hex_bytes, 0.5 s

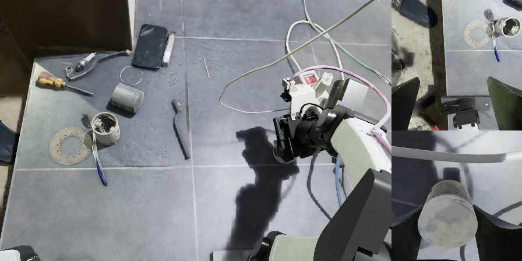R 310 668 283, -12 91 40, 94 -2 33, 57. L -294 409 258, -1 89 45, 100 -1 6, 87. Camera 711, 11 90 43, 99 -12 0

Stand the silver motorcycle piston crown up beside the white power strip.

7F67FC805800800800D2F800800800800800800000
